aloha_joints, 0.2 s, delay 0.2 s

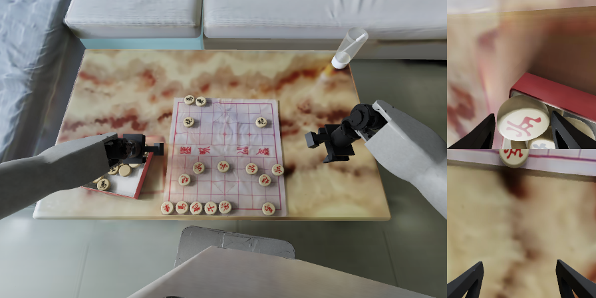R joints -26 -52 50 102 25 -25 80, 468 -225 139, -7 13 -99, 97 23 -4, 67. L joints 9 71 -53 -103 -6 33 24, 420 414 45, 37 4 -93, -92 -13 -37, 52. Torso joints -485. Base. Head 8 68. Camera 154 66 822, 37 5 -93, 15 -99 0
[0.152, 1.246, -0.931, -1.798, -0.106, 0.582, 0.428, 0.57, -0.462, -0.904, 0.879, 1.786, 0.428, -0.433, 1.394, 0.75, -0.485, 0.000, 0.000, 0.000, 0.139, 1.192]

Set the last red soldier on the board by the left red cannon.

[0.152, 1.243, -0.932, -1.794, -0.107, 0.578, 0.428, 0.53, -0.462, -0.904, 0.879, 1.786, 0.428, -0.433, 1.394, 0.76, -0.485, 0.000, 0.000, 0.000, 0.139, 1.192]
